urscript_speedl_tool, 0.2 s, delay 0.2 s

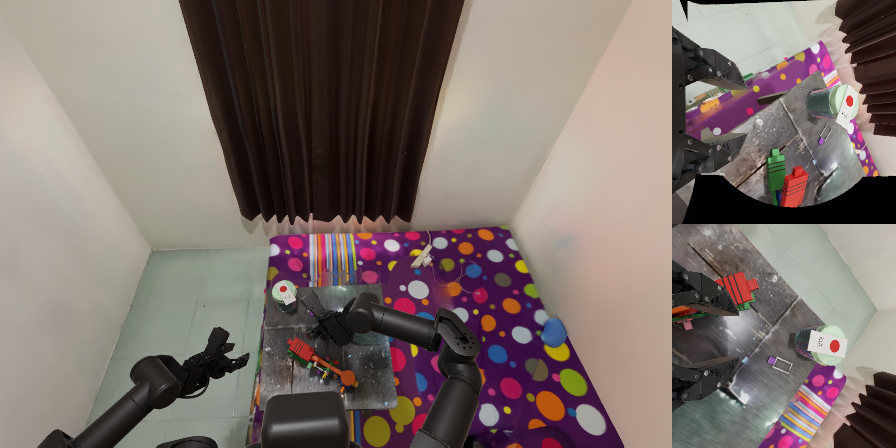R -39 1149 510, -30 87 39, 73 -6 68, 55. L -302 1183 426, 32 77 55, 87 -1 -50, 59. Camera 1335, 2 76 65, 100 -2 0

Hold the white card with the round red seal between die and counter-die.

speedl(in_tool([0.148, -0.021, 0.161, -0.14, 0.40, 0.29]), a=5) # right
rq_move(113) # right
speedl(in_tool([0.000, 0.000, 0.000, 0.00, 0.00, 0.00]), a=5) # left
rq_move(115) # left
